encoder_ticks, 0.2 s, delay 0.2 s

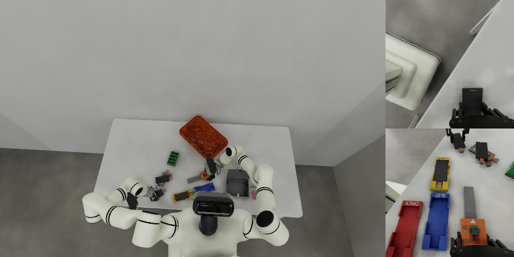R joints 64 108 -131 -37 90 65 -87, 344 -21 18, -12 41 -91, 96 29 0, 48. L joints -16 -66 145 101 -63 -43 -160, 220 289 25, 10 -16 -98, 86 51 1, 40. Camera -90 48 1405, 48 1 -87, 0 -100 -1
2777,3274,556,1627,3077,2784,1054,48,1871,1300,3696,3192,1328,1554,229,40

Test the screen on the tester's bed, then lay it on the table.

2777,3274,556,1627,3077,2784,1054,35,1871,1288,3704,3174,1331,1555,236,29
